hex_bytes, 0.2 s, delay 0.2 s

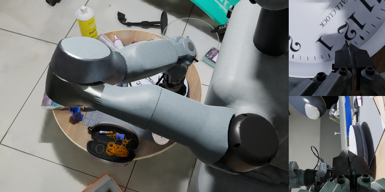R 270 928 824, -94 0 -35, 0 100 0, 2. L 92 970 522, 0 100 0, 100 0 -8, 3. Camera 1016, 0 87 50, 100 0 0

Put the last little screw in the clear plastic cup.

800800800800800800FFF63D7D37C27FE811997FFD
